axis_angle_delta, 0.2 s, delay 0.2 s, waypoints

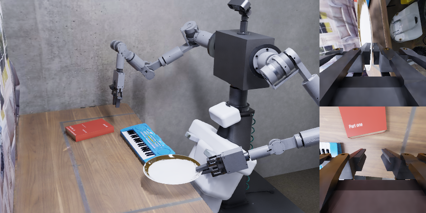R 558 -374 135, 14 1 -99, 8 -100 1, 36. L 378 413 66, 85 -39 -36, -33 15 -93, 6. Camera 1032 1670 878, -33 -88 -34, -94 35 0

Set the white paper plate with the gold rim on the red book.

right position: 0.0 0.0 0.0; rotation: 0.00 0.27 0.96 0.1; gripper: 3.7
left position: 3.5 -7.7 4.5; rotation: -0.58 -0.28 -0.76 0.9; gripper: 0.0
